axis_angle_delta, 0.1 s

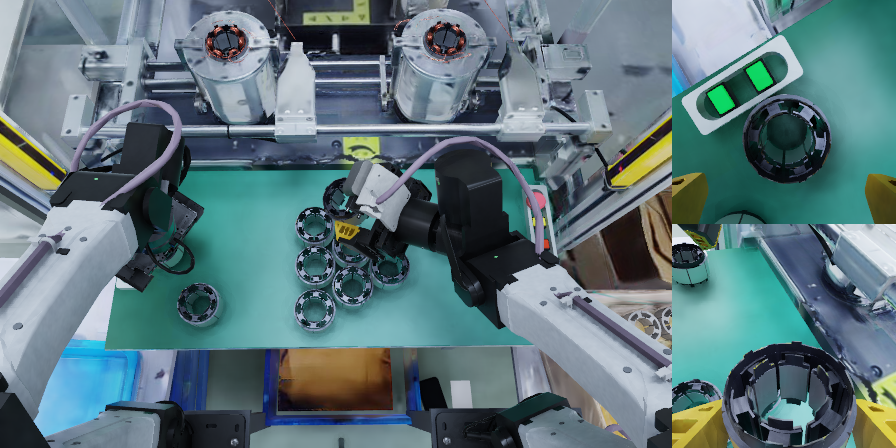R 300 -19 132, 45 75 -48, 89 -42 18, 60. L 266 260 82, 17 29 -94, 86 -51 -1, 81. Camera 52 6 722, 35 0 -94, -1 -100 0

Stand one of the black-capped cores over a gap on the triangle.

right position: -1.6 2.8 -1.1; rotation: 0.93 0.27 0.25 13.8; gripper: 1.8
left position: 0.0 0.0 0.0
